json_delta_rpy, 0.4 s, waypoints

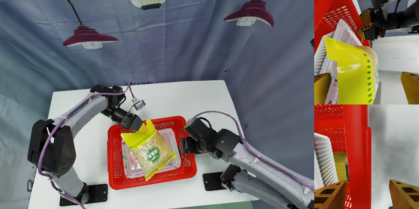R 152 -165 89, 17 21 -96, 5 -98 -20, 52. L 218 29 168, -51 -81 -28, -27 -16 95, 93. Camera 32 -19 803, 42 -3 -91, -9 -100 -1

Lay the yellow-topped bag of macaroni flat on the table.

{"right": {"position": {"x": 3.9, "y": 5.5, "z": -4.0}, "rotation": {"roll": 0.6, "pitch": -0.5, "yaw": 0.0}, "grip": 0.55}, "left": {"position": {"x": -6.7, "y": 1.9, "z": 0.6}, "rotation": {"roll": -0.2, "pitch": 0.9, "yaw": 0.3}}}
